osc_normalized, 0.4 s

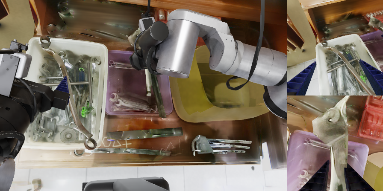R 427 32 91, 34 2 -94, 24 -97 7, 33. L 337 312 196, 78 -22 -58, -28 -96 -1, 103. Camera 145 202 717, 26 -24 -94, -4 -97 24

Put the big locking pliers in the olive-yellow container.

[-0.053, -0.116, 0.146, -0.022, -0.082, -0.442, 1.00, 0.000, 0.000, 0.000, 0.000, 0.000, 0.000, -1.00]
